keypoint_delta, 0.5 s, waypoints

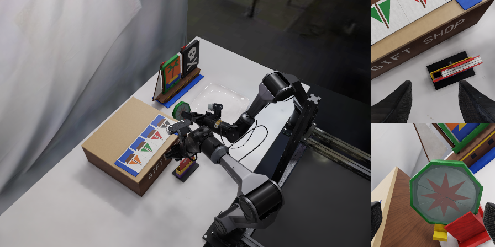R 22 1052 859, -78 19 59, 54 69 48, 99. L -14 957 612, -25 89 37, 88 6 47, 47. Camera 1158, 0 79 61, 100 0 0

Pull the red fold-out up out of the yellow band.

R502502501499500502508504505 L500500500496500497504500501
